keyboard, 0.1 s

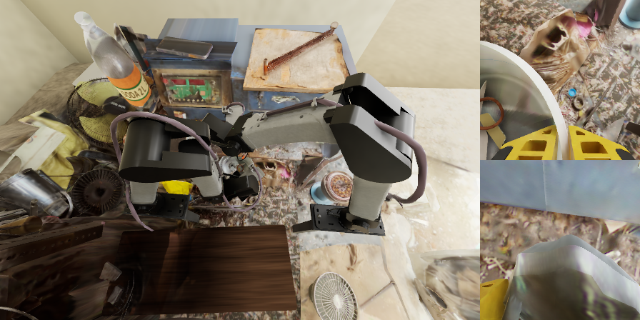R -28 502 356, 4 69 73, 100 -8 2, 71. L 11 654 216, 41 78 47, 61 14 -78, 6. Camera 586, -3 90 44, 100 4 0

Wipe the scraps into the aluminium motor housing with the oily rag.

R> d2 f4 w6 k2 x13 L> d5 s1 x6
